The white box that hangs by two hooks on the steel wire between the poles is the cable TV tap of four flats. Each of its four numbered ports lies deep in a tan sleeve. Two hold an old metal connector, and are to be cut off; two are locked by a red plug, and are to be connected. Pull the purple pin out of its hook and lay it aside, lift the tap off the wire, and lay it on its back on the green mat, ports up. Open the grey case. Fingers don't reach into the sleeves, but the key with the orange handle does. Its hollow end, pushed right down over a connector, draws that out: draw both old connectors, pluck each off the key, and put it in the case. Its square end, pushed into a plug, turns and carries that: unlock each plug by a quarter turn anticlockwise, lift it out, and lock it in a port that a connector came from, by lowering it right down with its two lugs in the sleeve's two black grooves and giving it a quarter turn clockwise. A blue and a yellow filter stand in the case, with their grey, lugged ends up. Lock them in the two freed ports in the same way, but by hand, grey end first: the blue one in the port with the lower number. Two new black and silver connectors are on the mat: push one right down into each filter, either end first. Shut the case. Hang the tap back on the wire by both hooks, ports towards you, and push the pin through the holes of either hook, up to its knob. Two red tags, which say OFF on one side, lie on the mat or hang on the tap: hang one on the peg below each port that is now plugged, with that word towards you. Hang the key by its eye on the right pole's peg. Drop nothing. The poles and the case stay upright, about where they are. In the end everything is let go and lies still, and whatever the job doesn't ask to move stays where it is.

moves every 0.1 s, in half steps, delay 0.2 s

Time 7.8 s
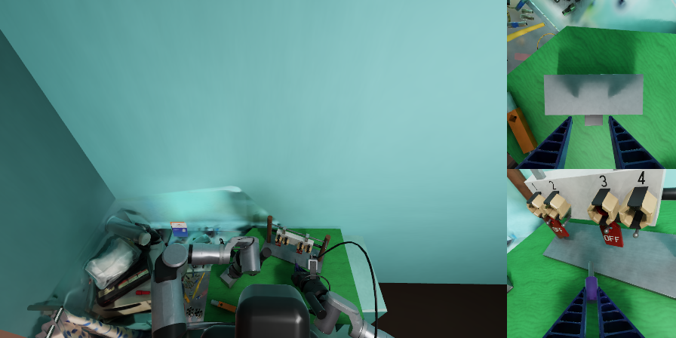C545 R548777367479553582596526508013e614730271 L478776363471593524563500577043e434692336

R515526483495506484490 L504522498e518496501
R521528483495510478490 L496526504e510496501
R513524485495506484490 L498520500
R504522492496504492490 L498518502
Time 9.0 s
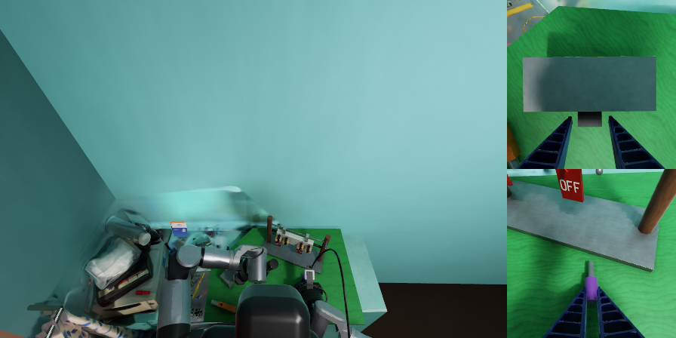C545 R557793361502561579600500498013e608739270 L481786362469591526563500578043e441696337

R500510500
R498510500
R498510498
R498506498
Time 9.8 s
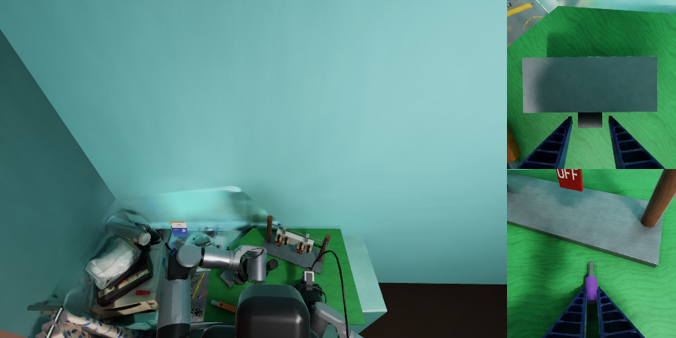C545 R557796361502561579600500498013e607740268 L481786362468591526563500577043e441696337

R498500500500500500540 L500500498500500500495
R500500500500500500540 L500500500500500500495
R500500500500500500540 L500500500500500500495
R500500500500500500529 L500500500500500500495
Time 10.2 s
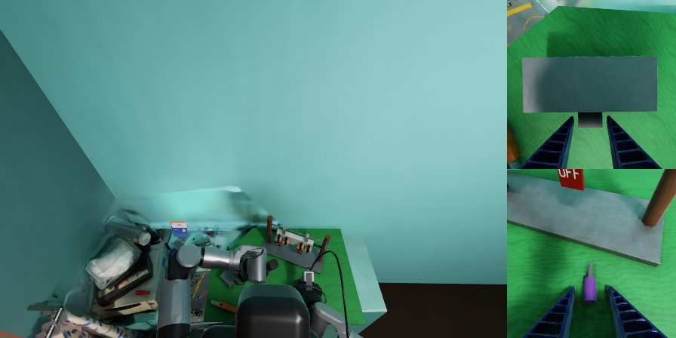C545 R557796361502561579600500498047e607740268 L481786362468591526563500577039e442696337

R500500500500500500515 L500500500500500500495
L500500500500500500495
L500500500500500500495
L500500500500500500495
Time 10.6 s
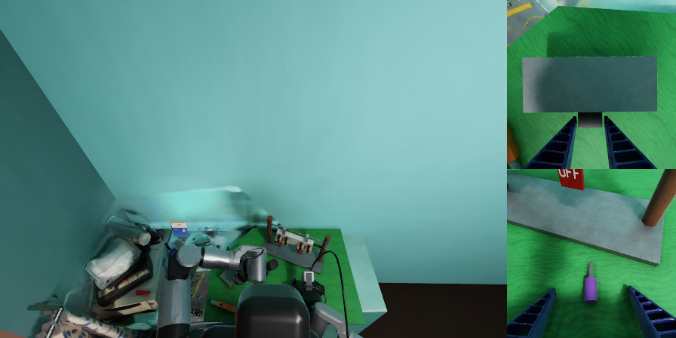C545 R557796361502561579600500498083e607740268 L481786362468591526563500577031e442696337

L500500500500500500495
L500500500500500500495
L500500500500500500495
L500500500500500500495
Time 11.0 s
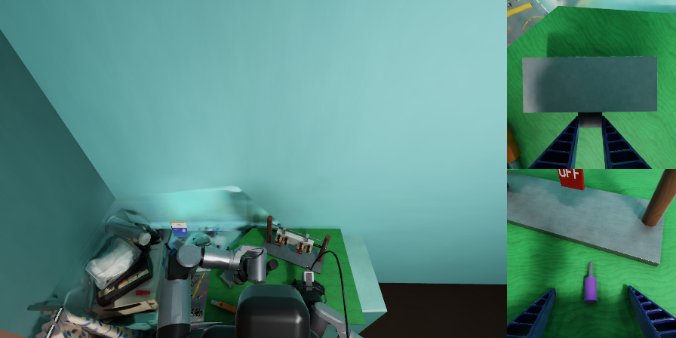C545 R557796361502561579600500498083e607740268 L481786362468591526563500577026e442696337

L500500500500500500495
L496484504494500492509
R500498500 L492470508487500483500
R500470494500498498500 L487466513487500483500
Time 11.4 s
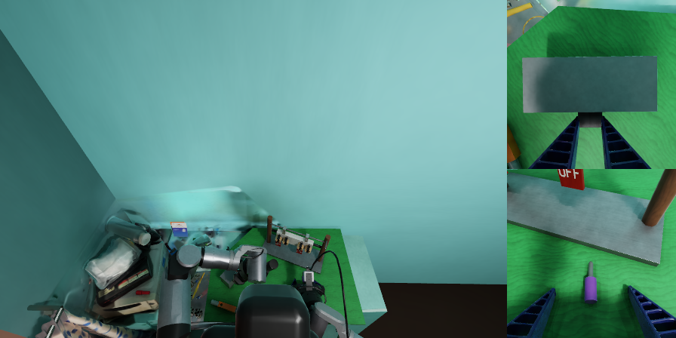C545 R557796361502561579600500498083e607740268 L480786362469592525564500577026e440695337

R499440488498496498500 L487472513489500485500
R494430492500494498500 L489480511491498485500
R492436502500484494500 L485478515489498483500
R489442509497474490500 L479476517485498481500
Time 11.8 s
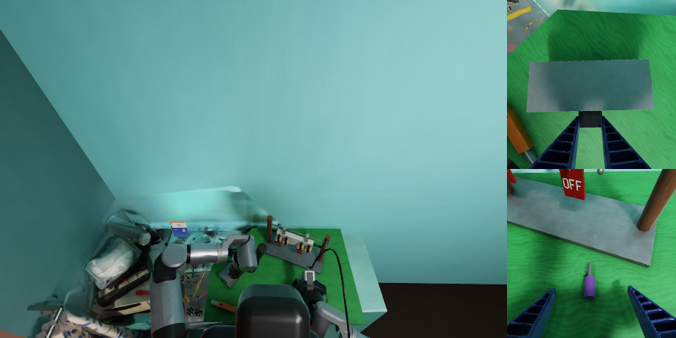C545 R557789359501562578600499499083e609737270 L478780364480597517564500577026e431692335

R491444520497470486500 L475476523483496479500
R491448524497466484500 L473480525483498479500
R489452523499466482500 L483490517493498490500
R489452525503468482500e517454527 L494498508
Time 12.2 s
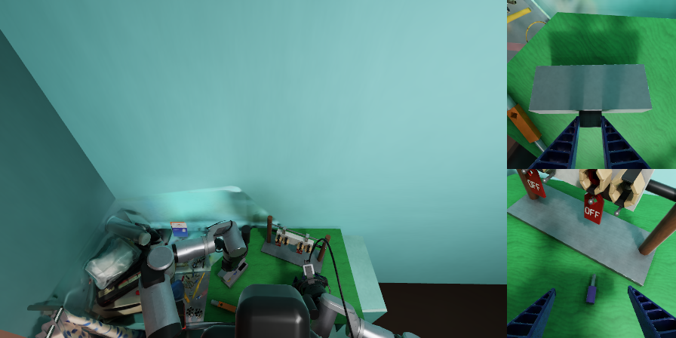C545 R555779360492566575598491518083e615727277 L474775367493600505565500576026e423691333

R487458523505468482500e511462521
R491460524509468480500
R491468524511470479500
R491472524511472477500
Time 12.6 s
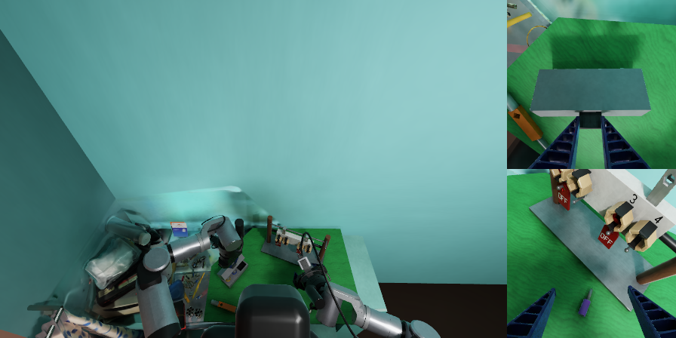C545 R552769365482566573586475543083e619717283 L472775369496600503564500577026e421691332

R489478519513476477500
R489478521515478477500
R487484519517478475500
R489486521519480475500
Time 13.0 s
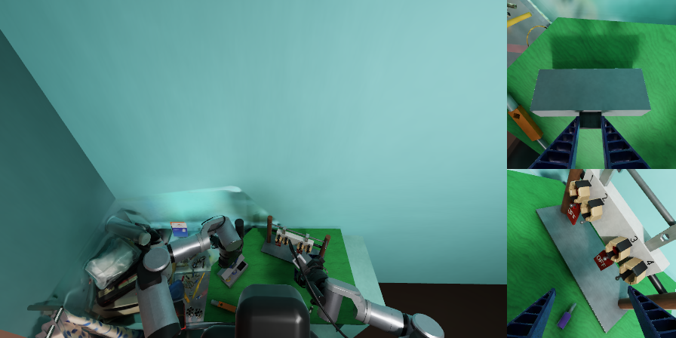C545 R550764370480562576571456555083e619713286 L472775369496600503564500577026e421691332

R491494516519484475500
R493494518523486473500
R491500516523490473500
R491504514521492473500
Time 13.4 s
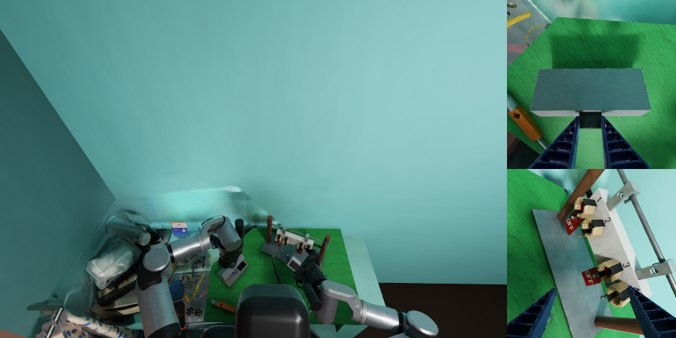C545 R549761374481554582555437554083e617716288 L472775368496600503564500577026e421691332

R491508512523494473500
R493510514525498473500e472556492
R493516510523500473500
R495514512523502475500
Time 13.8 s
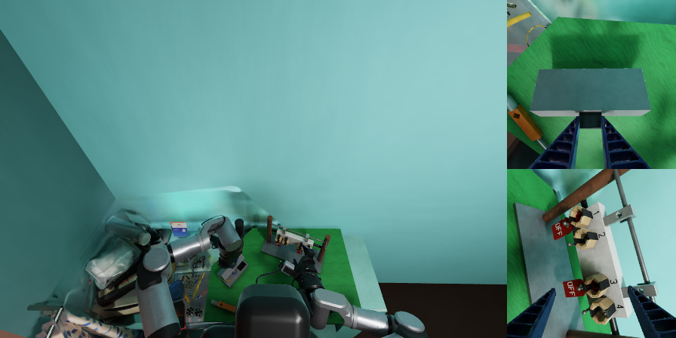C545 R547760378485540591538418542083e613724289 L473775369496600503564500577026e421691332

R497516512523506475500
R497518512523508473500
R495520512523508473500
R495520512523508475500
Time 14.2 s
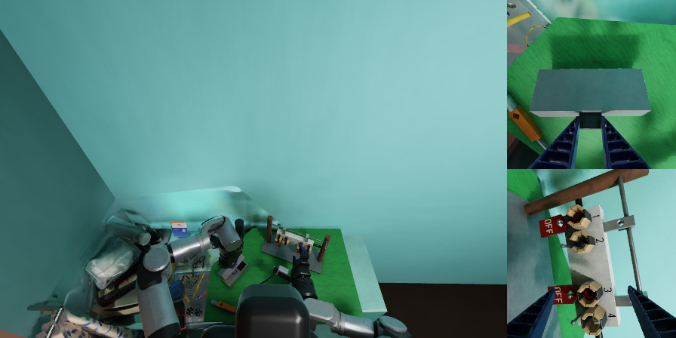C545 R546761381494523597522405524083e606735288 L473775369496600503564500577026e421691332

R497520516519508477500
R501516522517508481500
R502508534515506487500
R502506536509504490500e473514513
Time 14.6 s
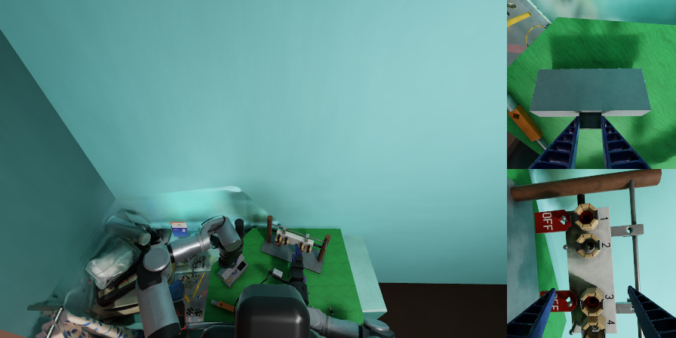C545 R545764384502507600506400507083e597743289 L473775369496600503564500577026e421691332

R500502528504502494500
R503500522
R501500520
R501498518
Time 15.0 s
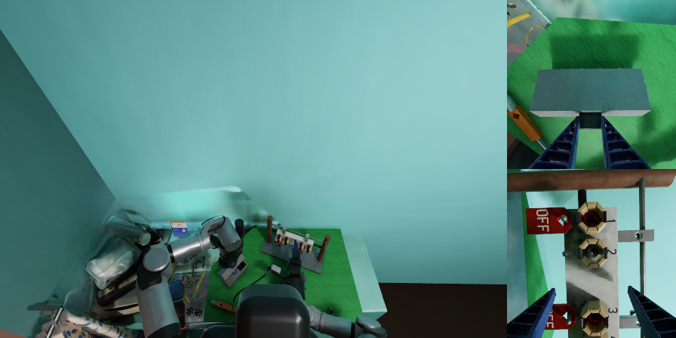C545 R545765390504501600500400501083e592746291 L473775369496600503564500577026e421691332

R501500516
R499498514
R499500512
R499500512
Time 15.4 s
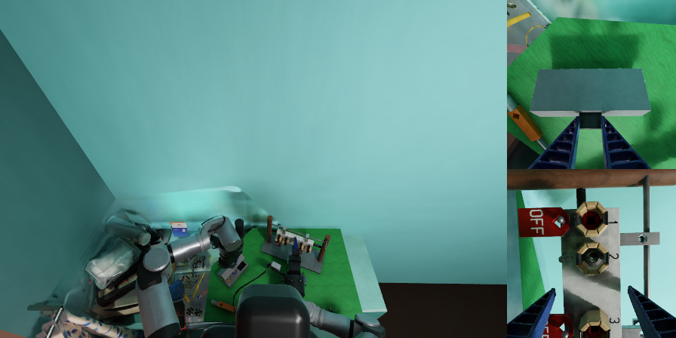C545 R545765394505501600500400501083e592745293 L473775369496600503564500577026e421691332

R501500512
R501498510
R500500506
R500500502
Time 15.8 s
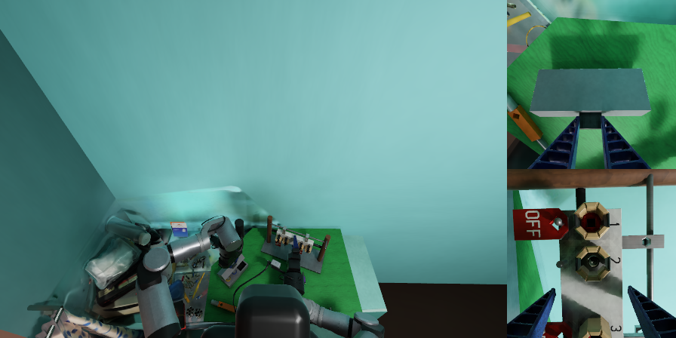C545 R545765396505501600500400501083e591745294 L473775369496600503564500577026e421691332

hold
hold
R500500500500500500460 L500500500500500500517
R500500500500500500460 L500500500500500500517
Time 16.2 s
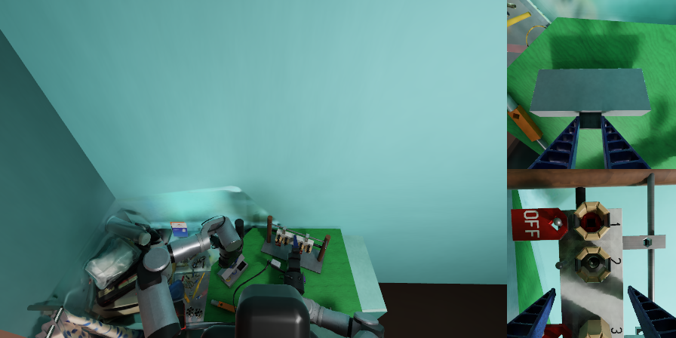C545 R545765396505501600500400501083e591745294 L473775369496600503564500577026e421691332

R500500500500500500460 L500500500500500500510
R500500500500500500460
R500500500500500500460
R500500500500500500460
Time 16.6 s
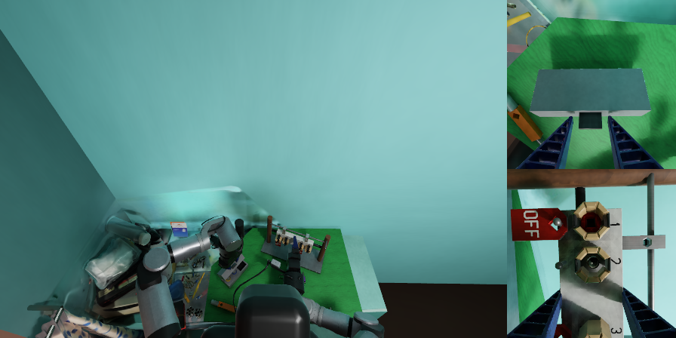C545 R545765396505501600500400501064e591745294 L473775369496600503564500577041e421691332

hold
R500488500 L500498500
R500478500502500500490
R500470500 L511504491502500502500
R500464500 L523508481504500504500
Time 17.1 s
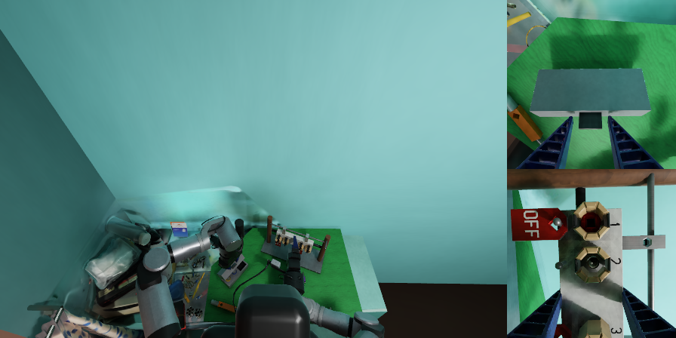C545 R545765396505502600500400502064e591745294 L473775369496600503564500577041e421691332

R498468500 L529512474506504506500
R498474502 L529512476506504506500
R496484494 L515534487
R495488488 L500554500
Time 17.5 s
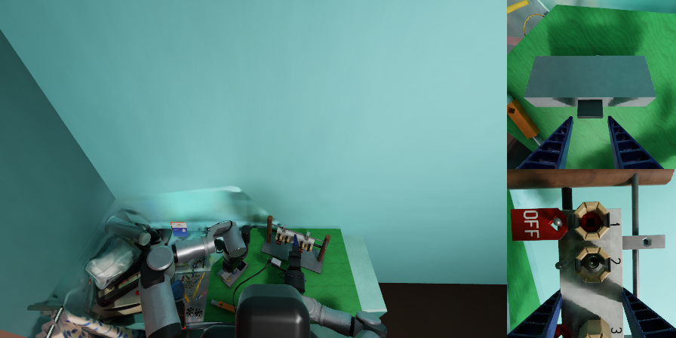C545 R545761396504501600500400501064e592744294 L478777364493599507564500577041e424692333

R489492475 L479530509
R486494467 L473496519
R478494455500498500490 L471480526
R473494444498498502490 L473478525
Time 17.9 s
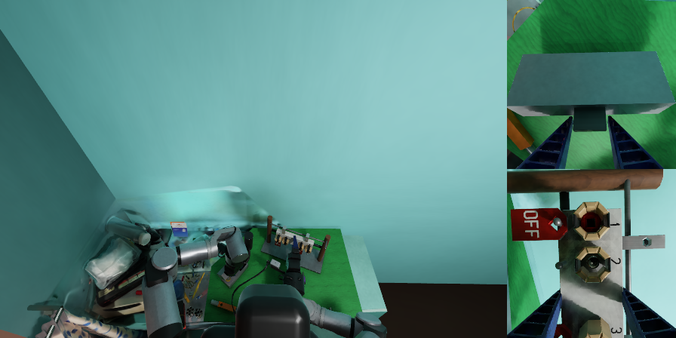C545 R544760391505501600500400501064e593745293 L475782366492599507565500576041e424694333

R471492452486492505490 L471482526
R474490465476486507490 L471488526e488506495
R479480477473484509490 L473498525e490512495
R477478481471484510490 L475508521
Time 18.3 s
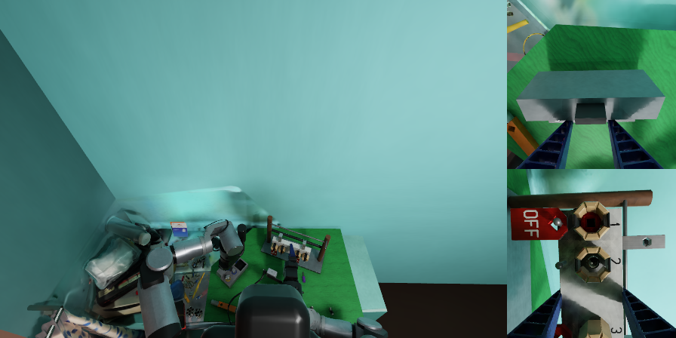C545 R539761382499512599501401512064e595744290 L470778371492599507565500576041e421693332

R477474485471484512490 L477510519
R479474485473484511490e525468515 L479510519
R481476485472486508490e521468519 L498480502
R479480485471486510490 L515450485
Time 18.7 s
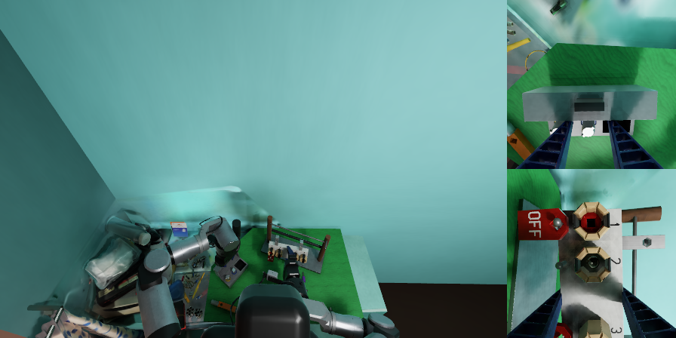C545 R534760377486536592505407537064e601737293 L466780375492599507565500576041e420693332

R479478487471488510490 L523444485502508494500
R479482485470488508490 L515454489503514488500
R477482485472488508490 L503468490503520482500
R479486487472490508490 L500476494505524478500
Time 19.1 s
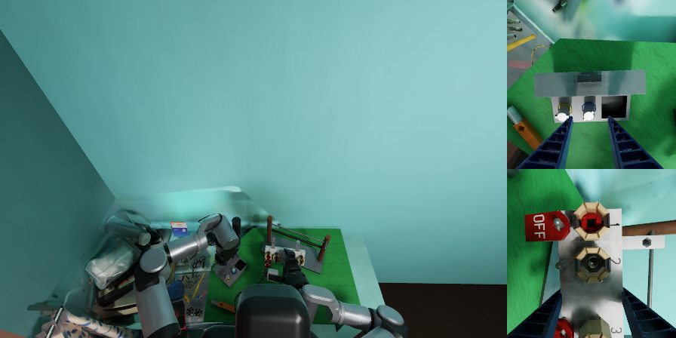C545 R530760373476555580507419558064e604731297 L468772372495600508567498574041e418691331

R477494485470492506490 L494484492505526476500
R479496487470494506490 L496484492505528474500
R473504481468494506490 L494486494505528474500e450516463
R471510480466496506490 L492486494503528474500e456518466
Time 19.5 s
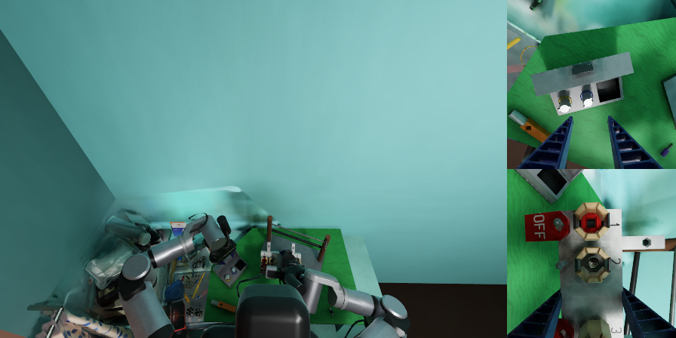C545 R524761367466573559506439579064e603724305 L468766371515598511579481558041e407690324

R467518476466498504490 L492486494503526474500
R465524474466500504490 L492484498505524474500
R464536470466502502490 L492486496505524474500
R464544470466504500490 L490486497503524476500
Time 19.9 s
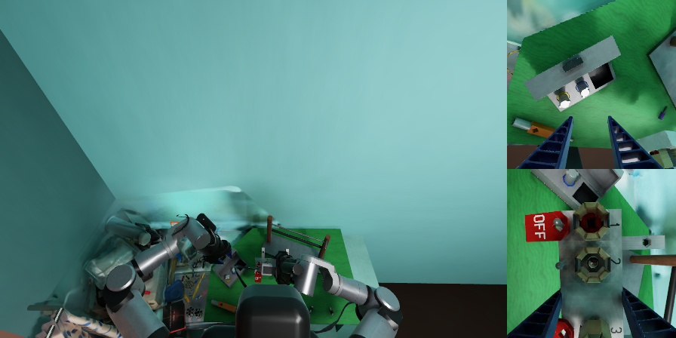C545 R517765360461585536506463593064e598723311 L467763369536593508585464539041e399692318

R475532479478502499490 L492492500503514486500
R479534481482504497490 L494492500503512486500
R473546475476504497490 L496490496503520482500
R470548470476502497490 L490492499503516484500
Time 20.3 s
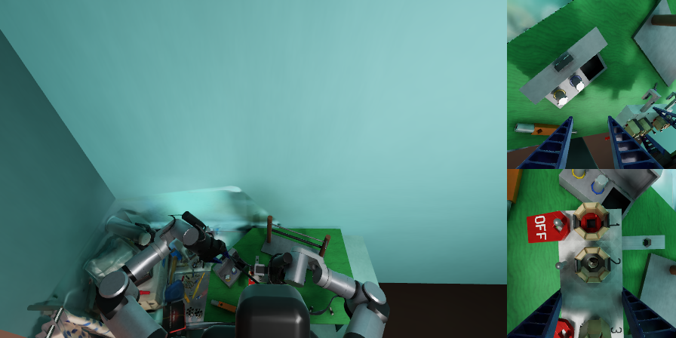C545 R511773355463590521508481598064e590726315 L466760368550587504583451525041e395694315

R477550479480504495490e471504514 L492488498503518482500
R479554479482504495490e473504511 L494488496503522480500
R487540487486502497490 L494492500501514484500
R492534494494502498490 L494492498503516484500
